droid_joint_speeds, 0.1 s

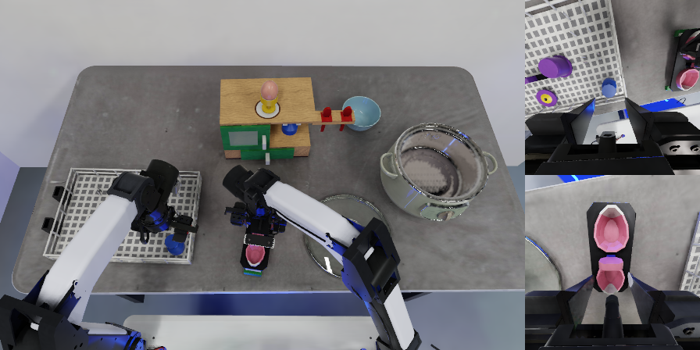R joints 48 124 104 -68 1 -124, 295 8 55, 0 1 -100, 16 99 1, 60. L joints -18 86 71 -73 0 -3, 251 224 125, 1 0 -100, -25 -97 0, 55. Camera -4 8 915, 46 -1 -89, 0 -100 1

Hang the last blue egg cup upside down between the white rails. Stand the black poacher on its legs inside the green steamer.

[0.00, -0.01, 0.07, -0.09, 0.00, 0.00, 0.31, 0.00, 0.00, 0.00, 0.00, 0.00, 0.00, 0.39]
